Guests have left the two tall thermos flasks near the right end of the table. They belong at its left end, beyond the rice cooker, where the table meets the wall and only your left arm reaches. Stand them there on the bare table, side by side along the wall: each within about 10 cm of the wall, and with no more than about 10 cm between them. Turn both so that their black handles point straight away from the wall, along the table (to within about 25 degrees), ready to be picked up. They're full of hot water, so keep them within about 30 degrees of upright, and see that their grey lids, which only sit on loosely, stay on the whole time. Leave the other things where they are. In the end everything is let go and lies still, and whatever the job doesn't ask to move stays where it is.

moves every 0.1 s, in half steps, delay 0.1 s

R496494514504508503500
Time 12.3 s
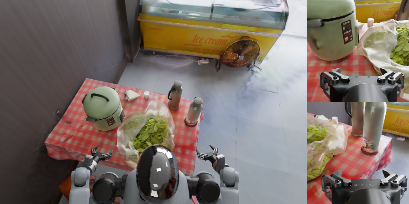C556 R586808358477558578595499530102e583768212 L418808358521558579596503472102e416760210

R491490529505514507500
R482482548511518508500e490526515
R480474562515522504500e493526519
R472474562516522502500
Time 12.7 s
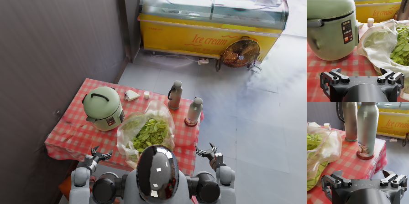C556 R585806365485554583598500518102e580772215 L418808358521558579596503472102e416760210

R472472564516522502500
R474472565518522503500e484544538
R473470567518522503500e496540540
R470476564516520502500
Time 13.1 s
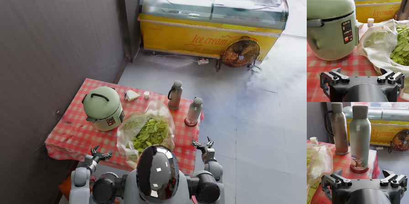C556 R582802378500544590600499500102e575781221 L418808358521558579596503472102e416760210

R471474566516522500500
R473476567516522500500e482552562
R471474566516522500500e495546568
R472478564516520499500
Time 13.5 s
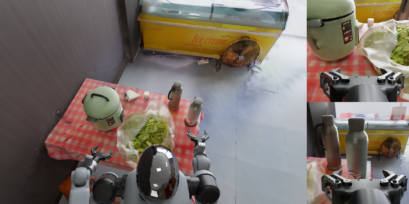C556 R579796390516533593599499483102e570791232 L418808358521558579596503472102e416760210

R474480561514518500500
R481490542508512501500e502526553
R485490534508510499500e523520548
R487490532507510495500
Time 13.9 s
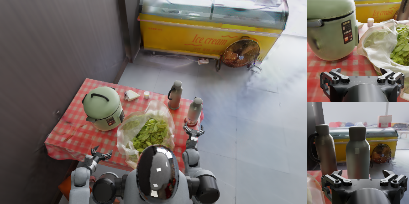C556 R575793400528525593596501471102e567798245 L418808358521558579596503472102e416760210

R485492530507510497500
R490492525506508499500e518512541
R491496519504506501500e539508538
R493494517502504498500
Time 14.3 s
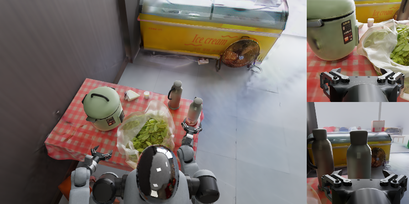C556 R574791405535521591593501464102e569801252 L418808358521558579596503472102e416760210

R492494515502502498500
R496496512502504498500e532502527
R496498510e544500529
R494494511503502496500
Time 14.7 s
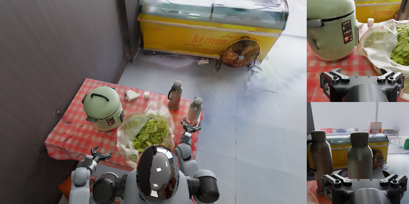C556 R573790408538520591592501461102e573802258 L418808358521558579596503472102e416760210

R494494511
R497498508e520500517
Re520498511
hold
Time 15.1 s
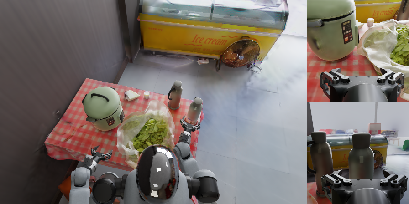C556 R572790410539518590592501460102e577802261 L418808358521558579596503472102e416760210

hold
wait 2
R506504513 L500500500500498498500
R514508528 L500500500499496496500
R523512548 Le480480499
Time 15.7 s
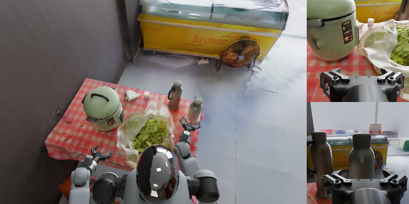C556 R573790411539518590592500461102e579802264 L418808357521558579596502472102e415759210

R531512562e535500560 Le472472498
R525510548e540496553 L502502498
R524506542
R518510543
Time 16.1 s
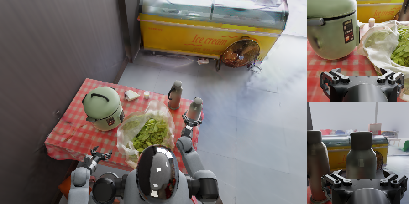C556 R577792421539518590592500461102e583802273 L417808358521558579596501474102e412756209

R523510550 Le474470498
R524510550 Le468464499
R522508542e520494540
R519506533e523492534
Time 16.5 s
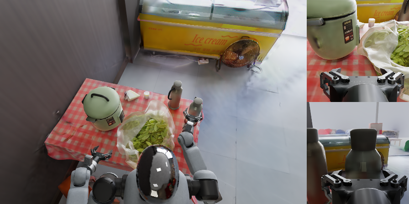C556 R581794430538518591592501461102e584803280 L417808358521558579596501473102e410753209

R511502520502502498460
R503504507500502500460 Le480478501
R500504500500500500460 Le482480501
R498504500500500500460
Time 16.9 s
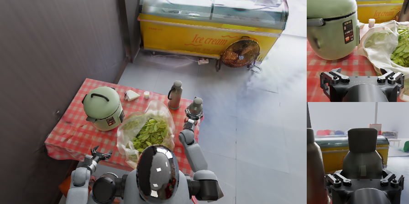C556 R583794434539517590592501460094e587802284 L417808358521558579596501473102e409752209

R498504500500500500460
R494488497498498500490
R492474497498496500490
R486446496502492502490
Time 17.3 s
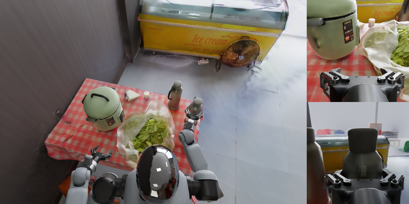C556 R582794433539519590592500461094e587802284 L417808358521558579596501473102e408751209

R485418496504490501490 Le477474503
R486396496508492499490 Le473468502
R490384496510492500490e534486526
R486386496510490500490e542480529
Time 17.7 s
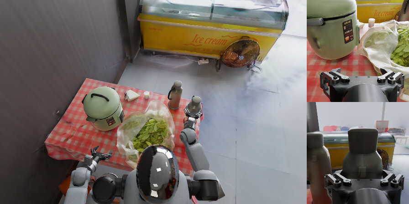C556 R578786432532522592594499467094e589801285 L418808358521558579596501473102e405748209

R485388496510490498490
R477394492510488500490 Le477472505
R472396487510484502490e549474524 Le473468504
R474398488510482502490e561466526
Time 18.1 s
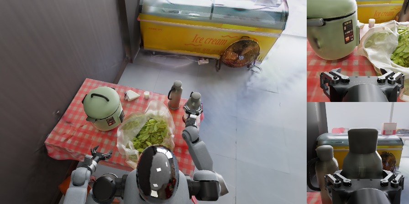C556 R573773431523522595597500476094e595798289 L418808358521558579596501473102e403746210

R468400485510480498490
R460408482510478500490
R451418478510474502490e565456510 Le481478503
R451422476510472500490e578444508 Le479474505
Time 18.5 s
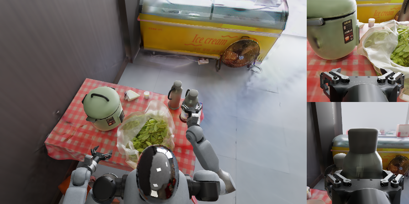C556 R565761427507522597600501492094e605792292 L418808358521558579596501473102e402744210

R447430476509468497490
R441438475508466499490
R444446473508468501490e566436494
R444454473508468501490e572426493
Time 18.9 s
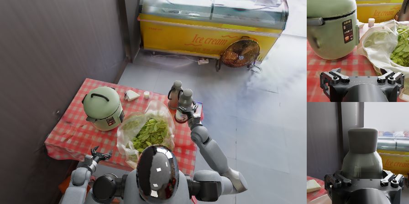C556 R552754422484522596599501516094e617782291 L418809358521558579596501473102e400742210

R437462474508466499490 Le485480504
R435466474508464501490 Le485480504
R437470474508464501490e546436501
R443474477508466501490e543432507
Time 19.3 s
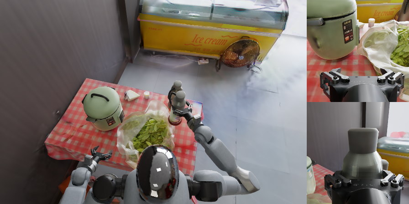C556 R538752416459521589591502542094e628770290 L418808358521558579596501473102e398740211

R443476479506468499490
R437476476506466501490
R435472476506464503490e510474528 L506488503502504498500
R436472480506466503490e507476533 L511478506504510499500e485482506
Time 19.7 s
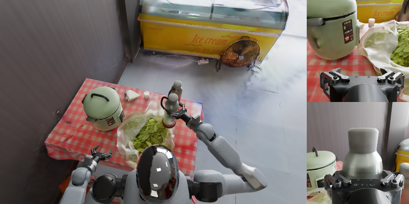C556 R525752410438521575577502564094e633762292 L418808358522558579596501473102e398739211

R438472480508466503490 L517464511508514499500e482484509
R435472478508464503490 L518456513509516497500
R433472477505464505490 L522452516511520496500
R432472479505466505490 L522452518511520496500
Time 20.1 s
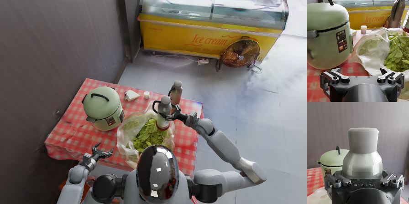C556 R512752404420521557558502581094e632760300 L422800360531552579593501463102e395737213

R432474479506466503490e480500562 L523454520511522496500
R431474477506464503490e477496567 L527452522513524494500
R431472477505462505490 L525456522513524492500
R431472477505464507490 L525460524513526492500
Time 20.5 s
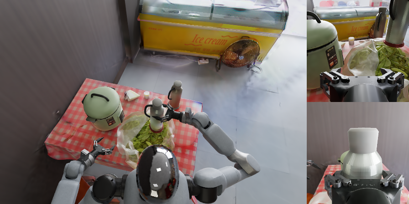C556 R499752399408521534536502593094e628761311 L429790364547544577585501447102e389738218

R431472477505464505490 L527466524513526492500
R431472475505464505490 L527470524512526490500
R429472477505464507490 L529476523510526489500
R429474477503464505490 L527480524510526489500
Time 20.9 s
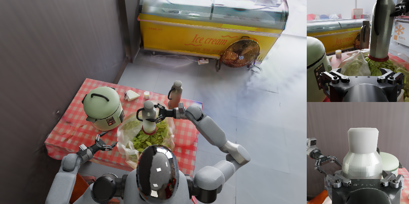C556 R485752393402520510510502599094e619762325 L435782368564533569573501432102e381740228

R429476475503462505490e441482580 L529484525510526487500
R431474475503462507490 L527490524510526487500
R433478475503464505490 L527492522508526487500
R437478478501468504490 L523496522506524489500
